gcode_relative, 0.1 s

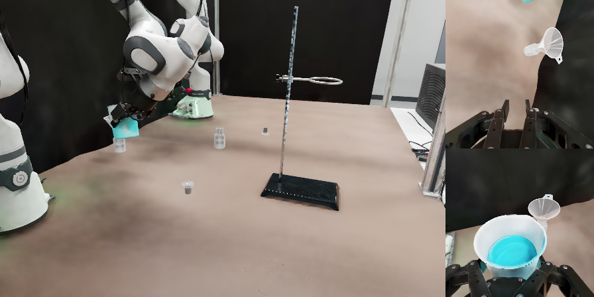R 54 -158 154, -71 2 -70, 17 97 -15, 84. L 15 129 178, -46 -23 -86, -79 -33 52, 34. Camera 712 -914 430, -35 87 -36, 93 37 0

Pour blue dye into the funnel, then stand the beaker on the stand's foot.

T1 G91 G1 X-0.4 Y-0.1 Z0.1 A0.0 B0.0 C0.0 S44.2
T2 G91 G1 X0.0 Y0.0 Z0.0 A0.0 B0.0 C0.0 S34.1
